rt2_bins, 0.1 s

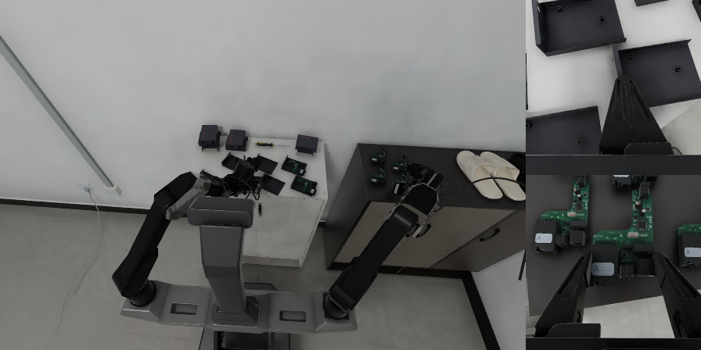R 419 -605 56, 75 -13 -65, -17 -99 0, 58. L 434 -46 37, 66 -47 -59, -58 -82 0, 0. Camera -218 -93 934, 60 3 -80, 6 -100 0

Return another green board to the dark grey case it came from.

0 127 146 131 128 128 139 148 128 128 128 128 128 128 255
